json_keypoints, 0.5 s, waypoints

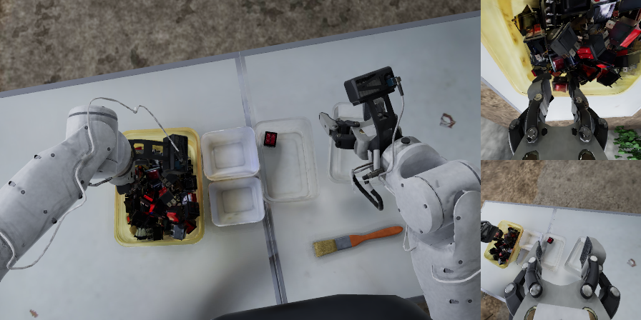R 447 -219 242, 76 27 -59, 22 -96 -16, 78. L 438 170 76, -1 -8 -100, -99 15 0, 30. Camera 204 2 1078, 22 -4 -97, -18 -98 0
{"right": {"points": [355.5, -250.9, 312.2, 436.5, -171.6, 249.4, 457.8, -265.8, 233.9]}, "left": {"points": [439.7, 178.8, 195.9, 413.5, 173.5, 76.2, 463.3, 166.1, 76.2]}}

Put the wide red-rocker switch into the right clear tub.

{"right": {"points": [352.9, -239.0, 270.6, 412.0, -140.0, 226.7, 427.4, -181.6, 190.8]}, "left": {"points": [438.9, 190.0, 260.5, 418.0, 138.6, 152.6, 453.3, 134.6, 153.5]}}
